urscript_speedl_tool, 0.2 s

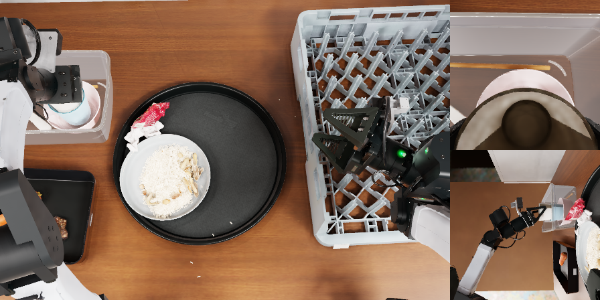R 170 683 306, -88 1 47, 0 100 -2, 93. L -322 759 432, -1 87 50, 100 0 3, 75. Camera 888, 0 93 36, 100 0 0

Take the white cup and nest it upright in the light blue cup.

speedl(in_tool([0.000, 0.000, 0.000, 0.00, 0.00, 0.00]), a=5) # right
rq_move(1) # right
speedl(in_tool([-0.008, 0.000, 0.017, 0.00, 0.00, 0.00]), a=5) # left
rq_move(63) # left
